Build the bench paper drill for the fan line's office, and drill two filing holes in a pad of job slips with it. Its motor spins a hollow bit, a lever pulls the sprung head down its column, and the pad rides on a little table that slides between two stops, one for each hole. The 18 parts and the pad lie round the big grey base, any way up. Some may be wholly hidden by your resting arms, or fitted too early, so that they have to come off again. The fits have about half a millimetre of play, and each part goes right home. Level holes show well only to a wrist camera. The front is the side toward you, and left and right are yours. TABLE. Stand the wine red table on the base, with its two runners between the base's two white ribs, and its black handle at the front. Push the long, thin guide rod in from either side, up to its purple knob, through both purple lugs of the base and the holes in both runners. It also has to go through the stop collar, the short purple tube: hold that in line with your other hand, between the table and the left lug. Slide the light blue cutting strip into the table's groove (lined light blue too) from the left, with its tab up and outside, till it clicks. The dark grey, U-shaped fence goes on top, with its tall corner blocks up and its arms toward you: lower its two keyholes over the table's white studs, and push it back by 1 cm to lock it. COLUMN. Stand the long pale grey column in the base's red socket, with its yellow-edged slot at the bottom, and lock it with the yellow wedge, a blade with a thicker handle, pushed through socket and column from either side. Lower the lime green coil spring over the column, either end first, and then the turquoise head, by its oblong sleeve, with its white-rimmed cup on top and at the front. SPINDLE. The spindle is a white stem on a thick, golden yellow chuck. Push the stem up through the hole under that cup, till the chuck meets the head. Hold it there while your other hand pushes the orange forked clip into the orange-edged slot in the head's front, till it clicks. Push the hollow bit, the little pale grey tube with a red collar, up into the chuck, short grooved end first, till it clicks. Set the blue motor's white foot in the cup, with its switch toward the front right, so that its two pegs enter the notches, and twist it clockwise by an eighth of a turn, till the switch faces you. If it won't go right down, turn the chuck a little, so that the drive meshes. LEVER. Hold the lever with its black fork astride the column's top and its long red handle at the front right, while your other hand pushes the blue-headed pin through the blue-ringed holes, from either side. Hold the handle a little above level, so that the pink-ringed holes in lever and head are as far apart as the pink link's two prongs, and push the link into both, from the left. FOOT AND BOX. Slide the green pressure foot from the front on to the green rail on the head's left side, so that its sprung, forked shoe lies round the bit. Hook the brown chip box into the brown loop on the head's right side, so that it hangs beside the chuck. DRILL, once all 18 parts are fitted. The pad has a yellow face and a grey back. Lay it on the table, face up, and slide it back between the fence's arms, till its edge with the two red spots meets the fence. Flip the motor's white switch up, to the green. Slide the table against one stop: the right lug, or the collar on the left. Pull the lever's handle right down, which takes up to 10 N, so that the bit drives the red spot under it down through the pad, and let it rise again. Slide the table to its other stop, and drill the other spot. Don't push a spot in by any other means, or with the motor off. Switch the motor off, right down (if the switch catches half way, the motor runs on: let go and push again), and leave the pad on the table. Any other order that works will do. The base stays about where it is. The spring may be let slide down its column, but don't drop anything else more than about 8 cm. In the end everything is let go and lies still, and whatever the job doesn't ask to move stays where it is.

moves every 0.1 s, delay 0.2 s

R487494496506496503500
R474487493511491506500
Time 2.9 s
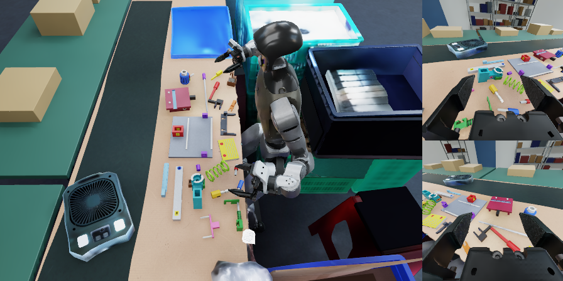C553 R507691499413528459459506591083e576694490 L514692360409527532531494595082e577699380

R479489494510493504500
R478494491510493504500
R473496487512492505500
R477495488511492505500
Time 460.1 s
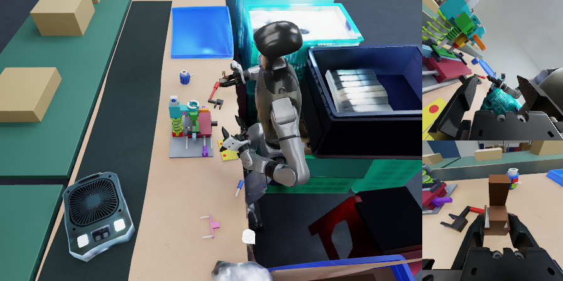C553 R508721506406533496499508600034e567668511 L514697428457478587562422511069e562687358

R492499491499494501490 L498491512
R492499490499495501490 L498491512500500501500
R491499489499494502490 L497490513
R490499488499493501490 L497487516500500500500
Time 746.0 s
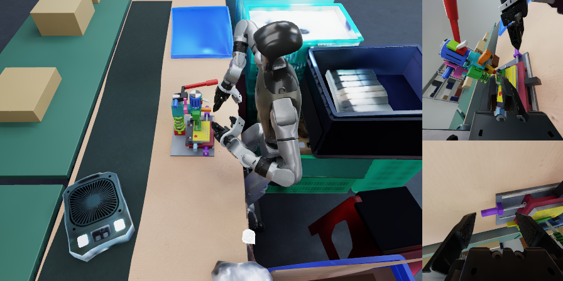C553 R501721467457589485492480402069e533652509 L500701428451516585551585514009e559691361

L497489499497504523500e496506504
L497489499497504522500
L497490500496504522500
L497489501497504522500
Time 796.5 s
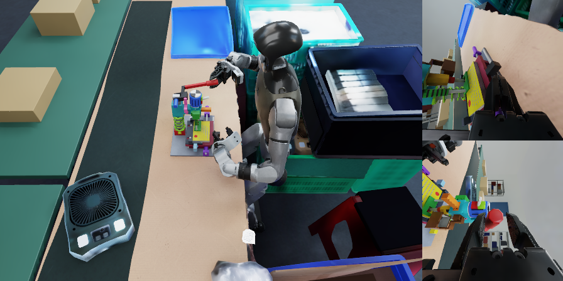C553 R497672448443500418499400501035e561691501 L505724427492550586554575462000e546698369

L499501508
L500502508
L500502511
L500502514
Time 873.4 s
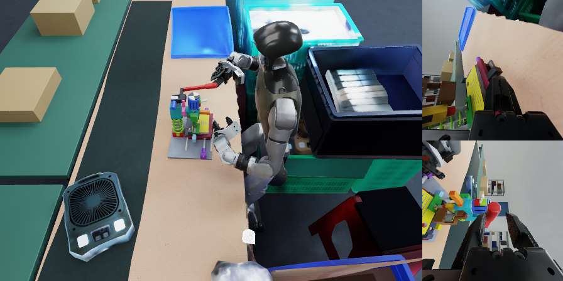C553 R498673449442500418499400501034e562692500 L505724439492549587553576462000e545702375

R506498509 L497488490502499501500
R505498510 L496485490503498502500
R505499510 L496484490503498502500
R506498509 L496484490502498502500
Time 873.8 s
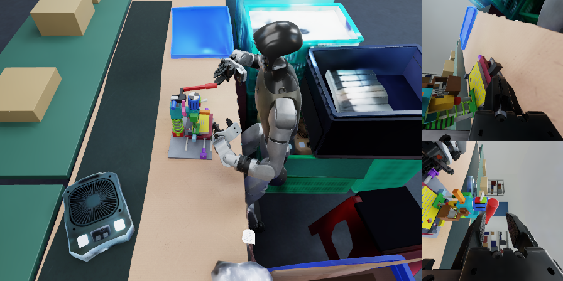C553 R501673453442500418500400501034e566690500 L505720435491547588553577464000e546700372

R506499509 L496485490502498501500
R504498506 L495484491503497501514
R501499504 L494484492503497502508
R500499502 L494483492503497502500
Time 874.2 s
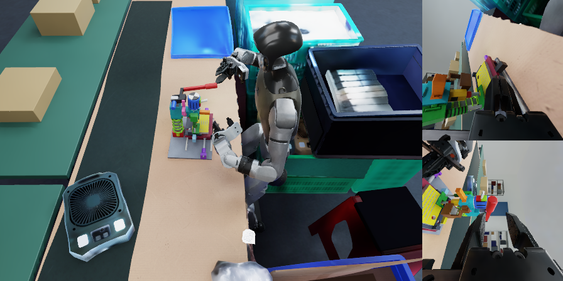C553 R503672456442500418500400501034e568689501 L505715433489544589551579467003e547699370

L494484492503497502500
L495484492503497502500
L495484492503497502500
L495487493502498501500
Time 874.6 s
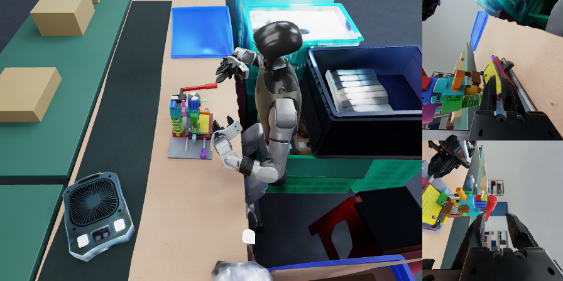C553 R503672456442499418500400501034e568688501 L504709432487539591549582472007e547698368

L494487494502498501505
L494486494502497502505
L493483494503497503500
L493482493503497503500
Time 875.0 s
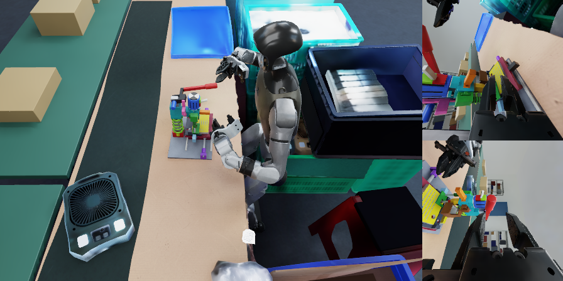C553 R503672456442499418500400501034e568688501 L503705431485536592548584475009e547697367

L493483493504497502500
L493482494504497502500
L494486495503497502500
L493485495502497502507
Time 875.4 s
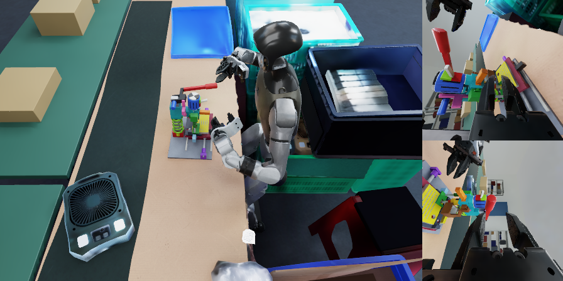C553 R503672456442499418500400501034e568688501 L502698429483530594546587481011e547696366

L493484495503497502507
L493483495503497502500
L493483495503497503500
L492483495503497503500e497501502
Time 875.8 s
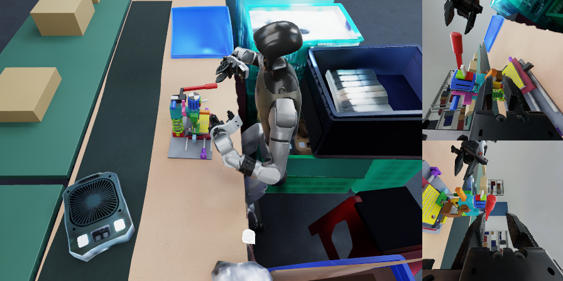C553 R503672456442499418500400501034e568688501 L501693429481526595544589485017e546696366

L493485496503497502500e498501502
L493486496503497502500
L495491496501497501500
L494492497501497501500
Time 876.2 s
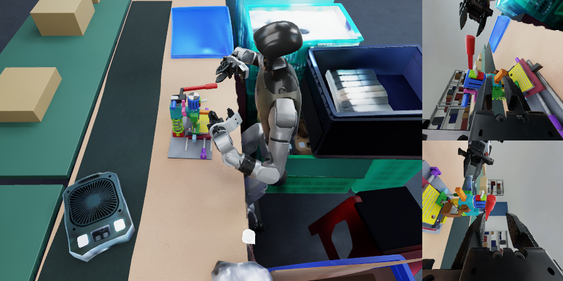C553 R503672456442499418500400501034e568688501 L499689429479521595542590489017e546696366

L494491498501498501500
L494491498501498501500
L494491498502498501500
L494492498502497501500
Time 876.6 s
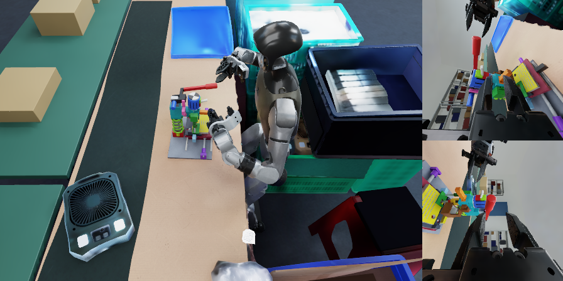C553 R503672456442499418500400501034e568688501 L499685429478519596540591492017e545696367

L494492498502497501500
L494493498
L494493498501498501500
L495493498
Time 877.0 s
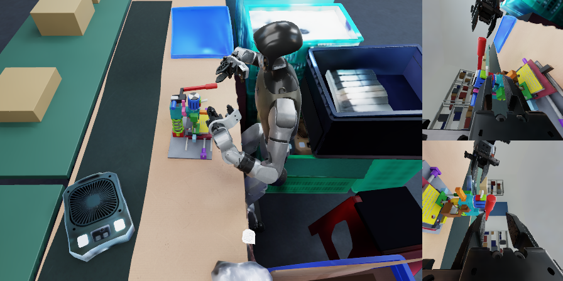C553 R503672456442499418500400501034e568688501 L498683429476516596539592494017e544696367

L495493498501498501500
L495493498
L494493499501498501500
L495493499502498501500
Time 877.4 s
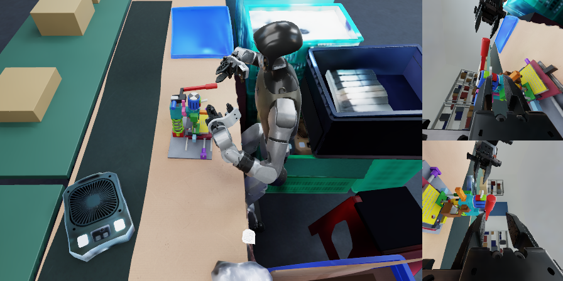C553 R503672456442499418500400501034e568688501 L497681430476515596538592495017e543696367

L495494498502497501500
L495494498501497501500
L494495498
L495497498
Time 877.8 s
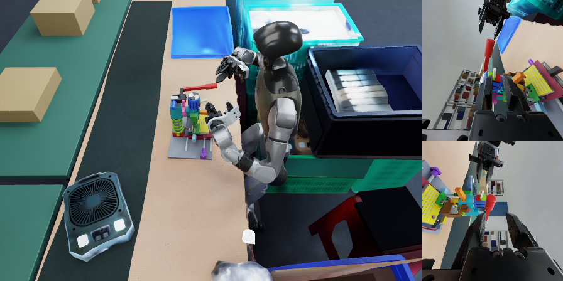C553 R503672456442499418500400501034e568688501 L497679430475512596537593498017e542696367

L495498497
L496499497
L496499497
L496500497
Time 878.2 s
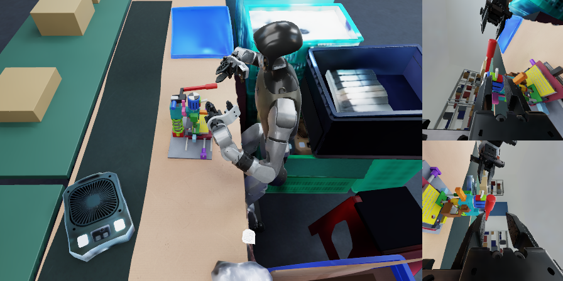C553 R503672456442499418500400501034e568688501 L497678430475512596537593498017e542696367

L496499497
L497500497
L497500498
L498501499
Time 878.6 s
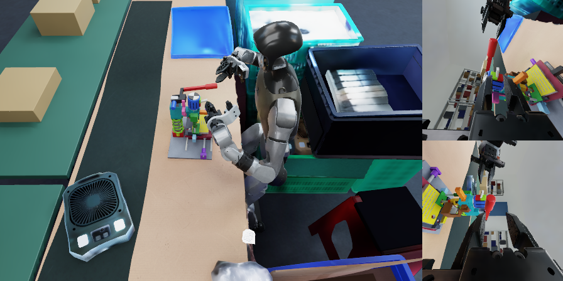C553 R503672456442499418500400501034e568688501 L496678430474512596537593499017e542695367

hold
hold
hold
hold
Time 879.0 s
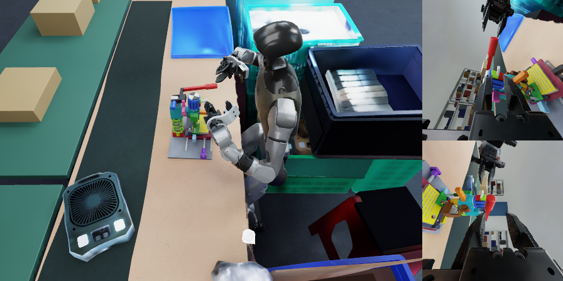C553 R503672456442499418500400501034e568688501 L495678430473512596537593499017e542695367

hold
hold
hold
hold
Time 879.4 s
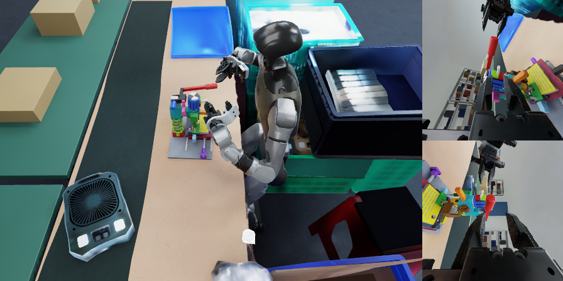C553 R503672456442499418500400501034e568688501 L495678430473512596537593499017e542695367

hold
hold
hold
hold
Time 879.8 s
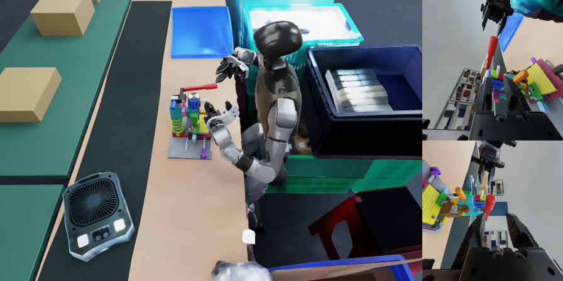C553 R503672456442499418500400501034e568688501 L495678430473512596537593499017e542695367

hold
hold
hold
hold
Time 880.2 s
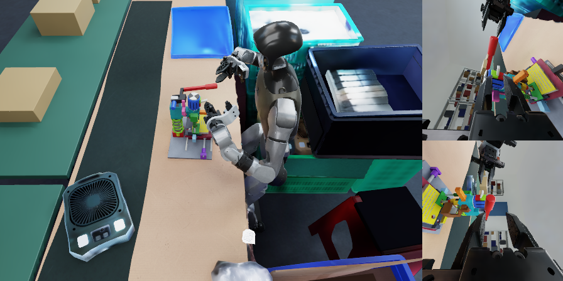C553 R503672456442499418500400501034e568688501 L495678430473512596537593499017e542695367

hold
hold
hold
hold
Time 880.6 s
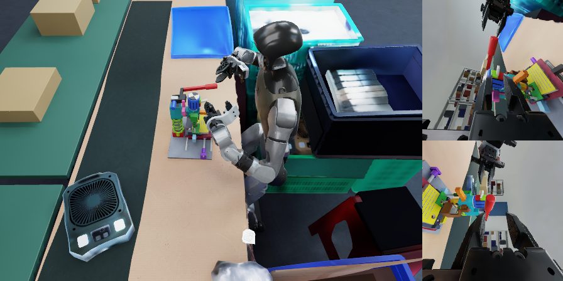C553 R503672456442499418500400501034e568688501 L495678430473512596537593499017e542695367

hold
L499500504
L499501507
L498501509
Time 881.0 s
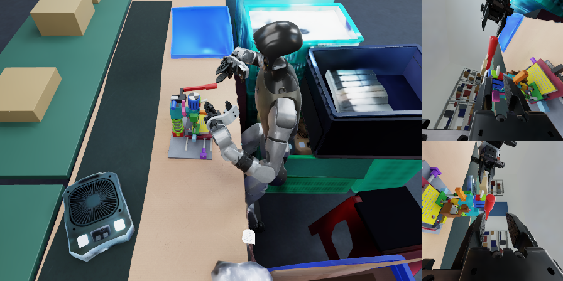C553 R503672456442499418500400501034e568688501 L495678430473512596537593498017e542695367

L498500510
L498499509
L498499509
L499499507
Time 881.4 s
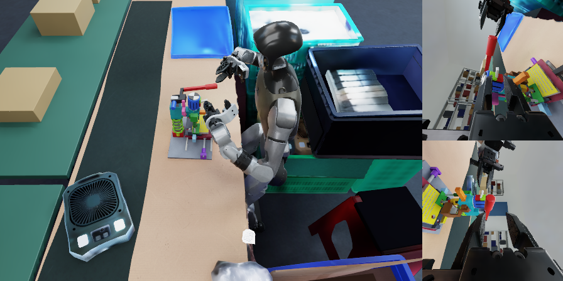C553 R503672456442499418500400501034e568688501 L494679433473513595537593498017e540696369

L499499506
L499498506
L499498507
L499498507
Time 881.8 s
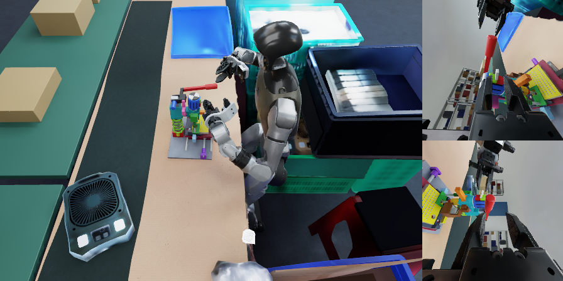C553 R503672456442499418500400501034e568688501 L494680435473513595537593498017e539697370

L499498507
L499498506501500502500
L499499507
L499499507
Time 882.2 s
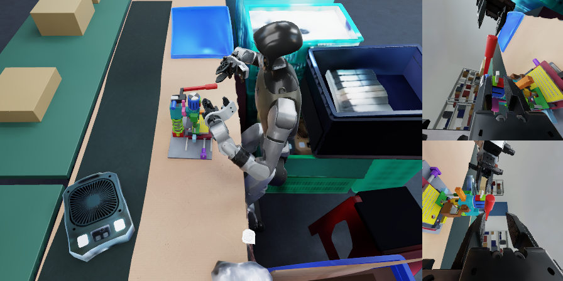C553 R503672456442499418500400501034e568688501 L494680436473513595537593498017e539697371

L499499507
L498499506
L498499505
L499498503
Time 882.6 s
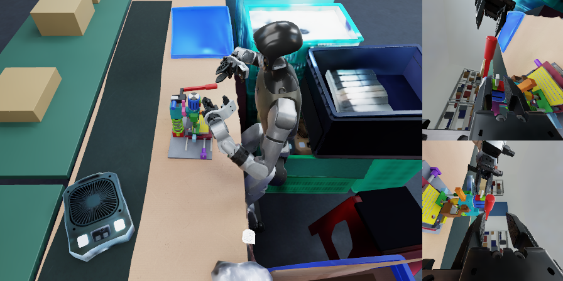C553 R503672456442499418500400501034e568688501 L493680439473513595536593498017e538698372

L499498502
L499497501501500500482
L500497501501500500482
L500499501501501500495
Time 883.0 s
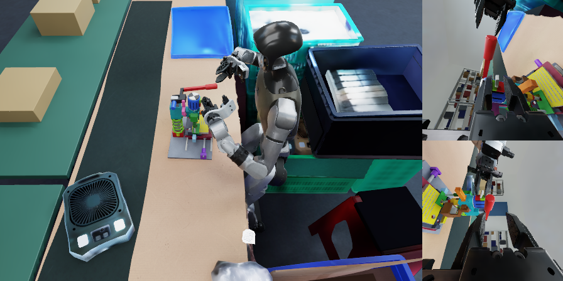C553 R503672456442499418500400501034e568688501 L493680439473512595536593498006e537698373

L501499501501501500495
L501499501501501500495
hold
hold
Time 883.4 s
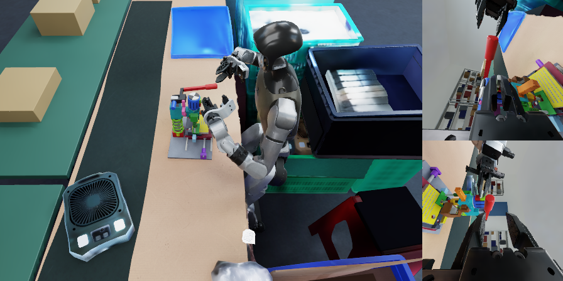C553 R503672456442499418500400501034e568688501 L493680439473512596535593498005e537698373

hold
hold
hold
hold
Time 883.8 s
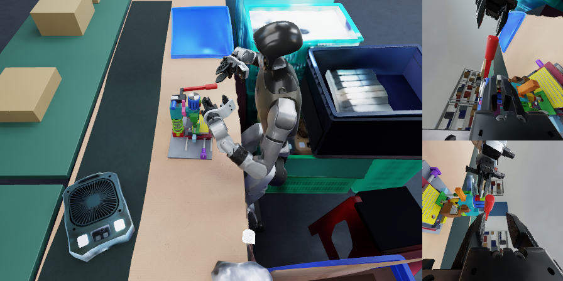C553 R503672456442499418500400501034e568688501 L493680439473512596536593498005e537698373

hold
hold
hold
L500501500500500507495
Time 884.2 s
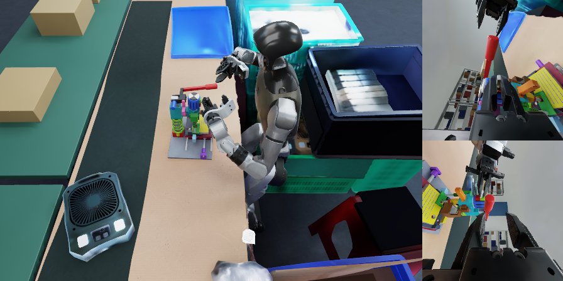C553 R503672456442499418500400501034e568688501 L493680439473512596536593499005e537698373

L501502500501500515495
L500503500501499521495
L500504499500499523495
L500505499499499523494
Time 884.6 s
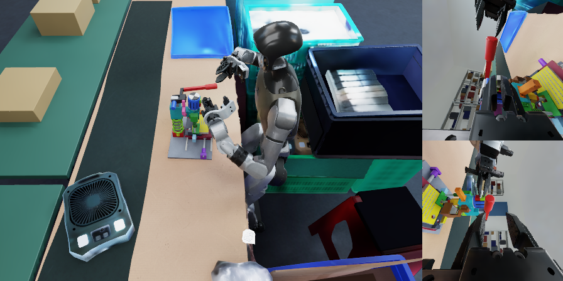C553 R503672456442499418500400501034e568688501 L493680439472506596525597501006e538699374

L500506499500499523494
L499506499500499523494
L498507499499499523493
L498509499498499522493
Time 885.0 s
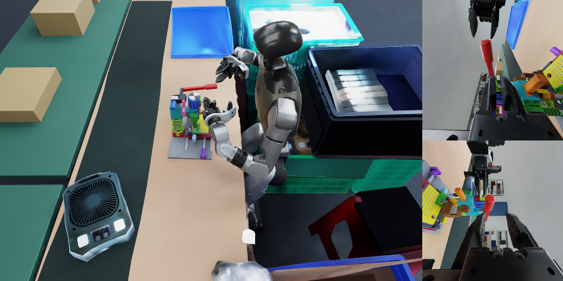C553 R503672456442499418500400501034e568688501 L493680439471496596498600504008e539700376

L497509499498498522492
L496510499498498521492
L496512499497498520491
L496513499497498520491
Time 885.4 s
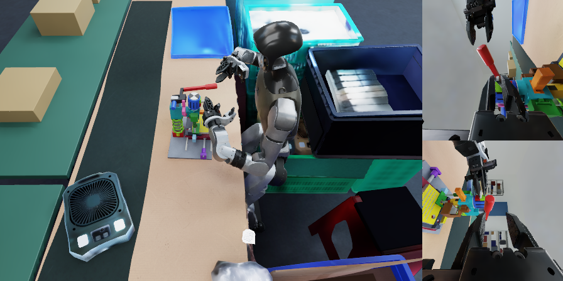C553 R503672456442499418500400501034e568688501 L494680440474485595470595507010e539702379

L494514499496497520491
L494513499495497513491
L494513499494496506491
L493513499494496500491
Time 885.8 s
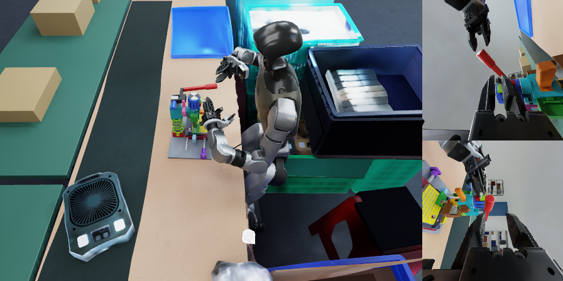C553 R503672456442499418500400501034e568688501 L494681440480476595449585511010e539703382

L493512499494496499491
L493513499495496498491
L493512499495496498491
L493512499495496498491
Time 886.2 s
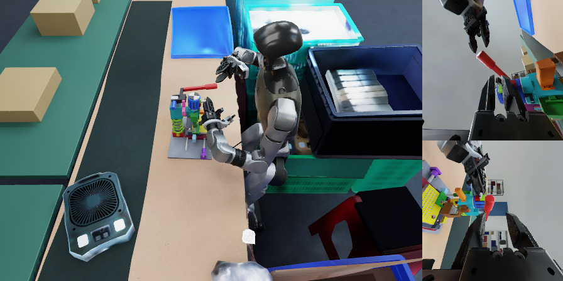C553 R503672456442499418500400501034e568688501 L494681440480476595447584511010e539703382

L494512499494496498491
L493512499494496498491
L494512499495497498491
L494512499495497498491
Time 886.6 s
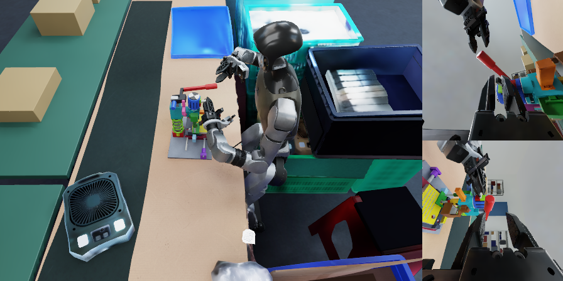C553 R503672456442499418500400501034e568688501 L494681440480476595447584510010e539703382

L494512499495497498491
L494511499495497498491
L494512499495497498491
L494511499495497498491
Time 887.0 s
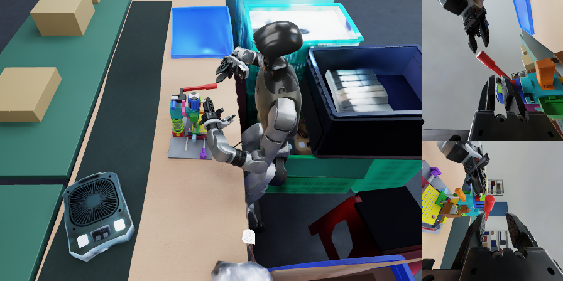C553 R503672456442499418500400501034e568688501 L494681440480476595447584510010e539703382

L494511499495497498491
L494511499495497498491
L494511499495497498491
L494511499495497498491
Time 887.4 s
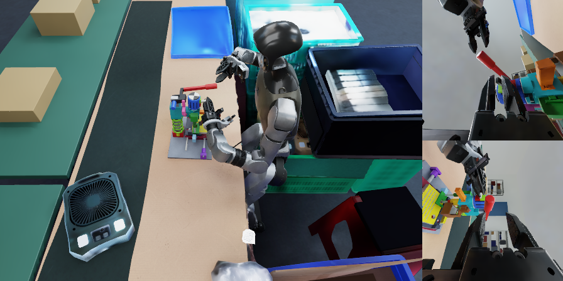C553 R503672456442499418500400501034e568688501 L494681440480476595447584510010e539703382

L494511499495497498491
L494511499495497498491
L494511499495497498491
L494511499495497498491
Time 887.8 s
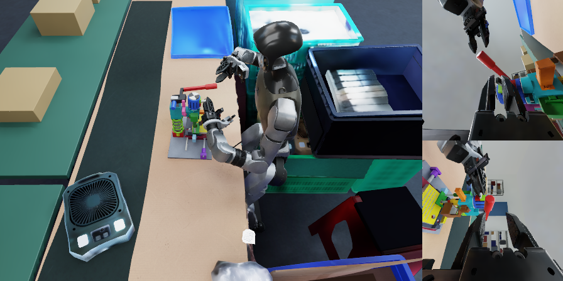C553 R503672456442499418500400501034e568688501 L494681440480476595447584510010e539703382

L494511499495497498514
L494511499495497498510
L495511499495497498506
L496508499497498499500
